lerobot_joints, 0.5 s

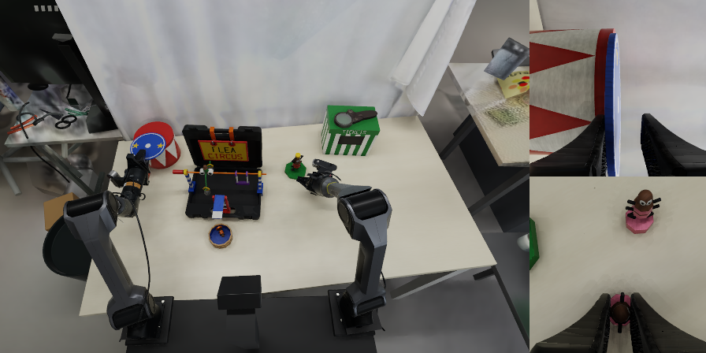R joints 10 116 -60 -51 25 87, 420 -268 32, 44 -23 -87, -47 -89 0, 14. L joints 18 128 -56 22 -67 -98, 527 384 133, 100 -6 -5, 5 -1 100, 26. Camera -112 -33 950, 54 -3 -84, -5 -100 0
{"right_j1.pos": 9.9, "right_j2.pos": 115.6, "right_j3.pos": -60.1, "right_j4.pos": -51.2, "right_j5.pos": 25.4, "right_j6.pos": 87.4, "right_grip.pos": 14, "left_j1.pos": 18.3, "left_j2.pos": 127.8, "left_j3.pos": -55.7, "left_j4.pos": 22.0, "left_j5.pos": -66.6, "left_j6.pos": -98.4, "left_grip.pos": 26}

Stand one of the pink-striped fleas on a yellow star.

{"right_j1.pos": 9.9, "right_j2.pos": 115.6, "right_j3.pos": -60.1, "right_j4.pos": -51.2, "right_j5.pos": 25.4, "right_j6.pos": 87.4, "right_grip.pos": 5, "left_j1.pos": 17.9, "left_j2.pos": 128.7, "left_j3.pos": -55.6, "left_j4.pos": 21.5, "left_j5.pos": -67.2, "left_j6.pos": -98.0, "left_grip.pos": 0}
